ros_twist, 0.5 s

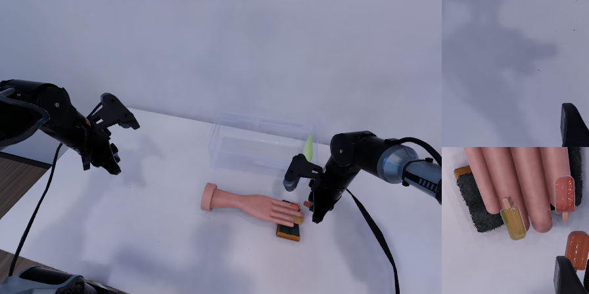R 340 -142 75, 0 1 -100, 97 -26 0, 13. L 257 339 199, 33 5 -94, -45 -87 -21, 20. Camera 2 5 603, 65 19 -74, 28 -96 0

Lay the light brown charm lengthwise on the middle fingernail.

right_twist: {linear: {x: -0.012, y: 0.016, z: -0.017}, angular: {x: 0.00, y: 0.01, z: 0.40}}
right_gripper: {position: 0.010}
left_twist: {linear: {x: 0.000, y: 0.000, z: 0.000}, angular: {x: 0.00, y: 0.00, z: 0.00}}
left_gripper: {position: 0.019}
